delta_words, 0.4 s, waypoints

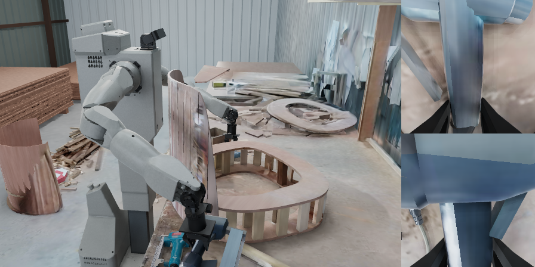R 0 739 952, 11 98 14, 95 -6 -32, 41. L 191 856 2073, -4 98 -20, -97 1 26, 31. Camera 881, 0 34 94, 100 0 0

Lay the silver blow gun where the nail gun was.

R right 13 down 22 near 3 tipnear 1 ccw 1 tipleft 2 close 41 L left 10 down 12 away 6 tipaway 1 tipleft 1 close 31
